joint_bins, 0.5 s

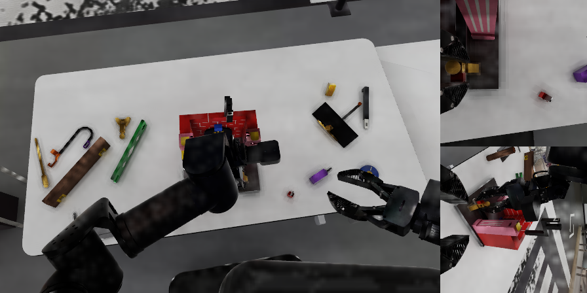R joints 58 -25 -26 -137 -17 9 43, 254 -234 236, 62 63 -47, 72 -70 0, 43. L joints -40 16 -73 -94 -22 61 -64, 360 -44 66, -4 -26 -97, -99 12 1, 26. Camera 141 58 925, 35 -7 -93, -19 -98 0

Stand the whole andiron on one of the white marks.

128 128 128 128 128 128 128 109 128 128 128 128 128 127 128 99
